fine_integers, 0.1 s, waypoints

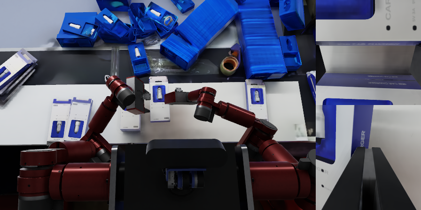R 368 -5 94, 15 47 -87, 11 -88 -46, 0. L 366 117 95, 1 -40 -92, -100 -3 0, 78. Camera -16 48 1285, 29 1 -96, -1 -100 -1
36762,-492,9389,-26464,-1017,-2372,0,36627,11675,9462,20294,-19623,4179,7790

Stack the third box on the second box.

36388,992,9490,-26487,-1061,-2383,0,36416,12973,9464,20255,-19608,4218,7788
